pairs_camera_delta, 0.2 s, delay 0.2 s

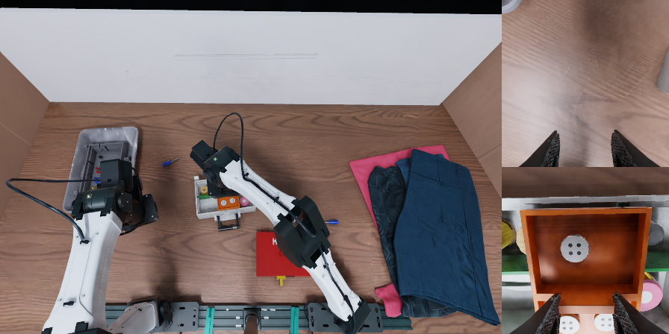R -78 78 860, -2 34 94, 99 -13 7, 32. L -287 133 725, -6 27 96, 93 -32 15, 32. Camera 876, 1 -45 -89

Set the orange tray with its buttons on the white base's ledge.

R: position x=+1 y=+4 z=+5 rotation rx=-0.7 ry=+0.3 rz=+0.1 grip=-6 | L: position x=+0 y=+0 z=+0 grip=+1
